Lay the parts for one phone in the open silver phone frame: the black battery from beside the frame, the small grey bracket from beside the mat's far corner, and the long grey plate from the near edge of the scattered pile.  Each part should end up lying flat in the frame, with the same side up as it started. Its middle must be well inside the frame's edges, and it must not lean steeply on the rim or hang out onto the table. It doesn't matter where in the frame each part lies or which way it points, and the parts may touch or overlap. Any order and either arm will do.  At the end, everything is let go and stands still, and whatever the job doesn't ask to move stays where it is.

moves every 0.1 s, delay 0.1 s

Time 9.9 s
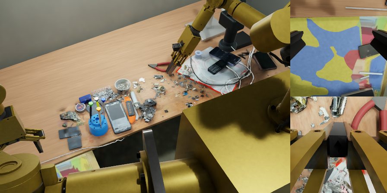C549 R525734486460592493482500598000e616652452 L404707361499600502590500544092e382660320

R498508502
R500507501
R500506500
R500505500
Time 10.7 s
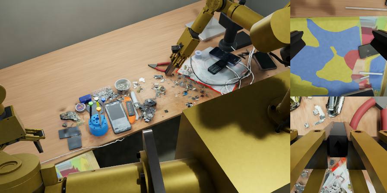C549 R524737487459591493482500598000e615653451 L404707361499600502590500544092e382660320

R497501492500502500500
R497500489500503500500
R500502490500502500500
R502502492500502500500
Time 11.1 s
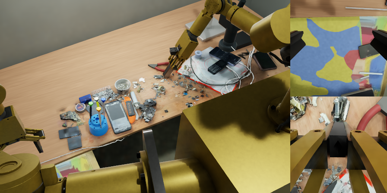C549 R521737483458591495485499599000e616656450 L404707361499600502590500544092e382660320

R503497496
R502492498
R500487501
R500486501
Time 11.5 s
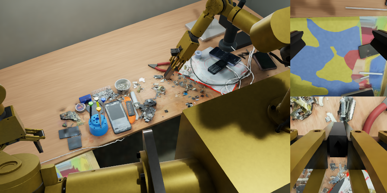C549 R523735481459591494486500599000e619658450 L404707361499600502590500544092e382660320

R500489503501520500534
R501495505501540501534
R503501502502544501528
R503502500502544501509
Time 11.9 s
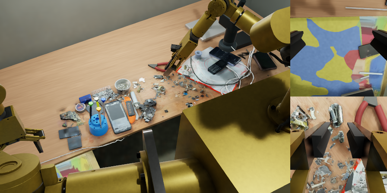C549 R523731484459591512527500596029e620662449 L404707361499600502590500544092e382660320

R500501498502544501500
R498500498502544501500
R495499496501543502500
R495499495501544502500
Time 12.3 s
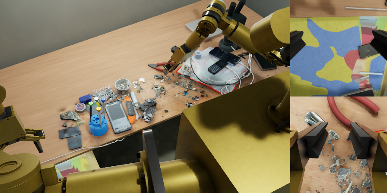C549 R526732486479589540588499548033e608665438 L404707361499600502590500544092e382660320

R496499495500544501500
R494497493500544501500
R493502493500524501500
R491506491
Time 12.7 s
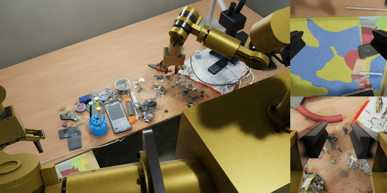C549 R525732485502589546600501494033e590657427 L404707361499600502590500544092e382660320

R498506498
R501503499
hold
hold
